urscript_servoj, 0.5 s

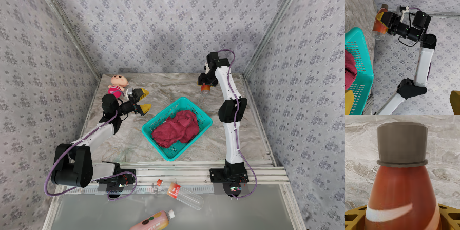R joints 8 145 151 -78 -5 10, 542 -214 123, 30 12 -95, -2 -99 -13, 54. L joints -9 76 37 35 56 -90, 332 121 249, 45 -89 -5, 7 -2 100, 93. Camera -113 -3 855, 50 0 -86, 0 -100 -1
servoj([0.1383, 2.5226, 2.6406, -1.3620, -0.0804, 0.1732]) # right
rq_move(107) # right
servoj([-0.1521, 1.3186, 0.6390, 0.6163, 0.9801, -1.5693]) # left
rq_move(1) # left

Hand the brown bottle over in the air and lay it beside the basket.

servoj([0.1502, 2.5379, 2.3855, -1.2677, 0.0114, 0.1070]) # right
rq_move(221) # right
servoj([-0.1515, 1.3186, 0.6376, 0.6150, 0.9784, -1.5693]) # left
rq_move(0) # left
